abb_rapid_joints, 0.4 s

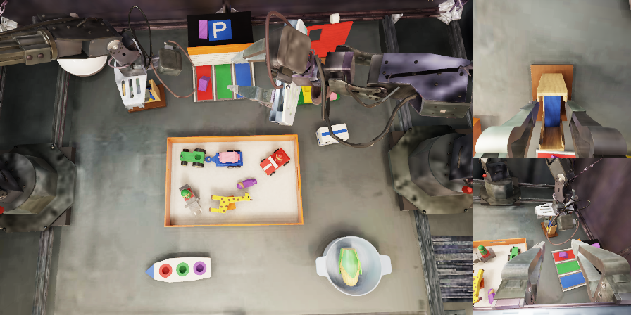R joints -17 -12 34 3 0 -17, 137 -18 267, 27 88 -39, 95 -19 23, 39. L joints 39 9 28 2 54 32, 220 212 41, 0 0 -100, 99 13 0, 33. Camera -108 -17 725, 22 1 -98, -4 -100 -2
T_ROB_R: MoveAbsJ [-16.6,-12.4,34.5,3.4,0.3,-17.3], vmax, fine, tool0;
T_ROB_R: g_MoveTo 39.2;
T_ROB_L: MoveAbsJ [39.3,9.0,28.4,2.4,53.6,32.0], vmax, fine, tool0;
T_ROB_L: g_MoveTo 32.7;

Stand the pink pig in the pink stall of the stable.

T_ROB_R: MoveAbsJ [-15.8,-11.2,32.5,4.6,6.4,-17.8], vmax, fine, tool0;
T_ROB_R: g_MoveTo 38.1;
T_ROB_L: g_MoveTo 33.0;
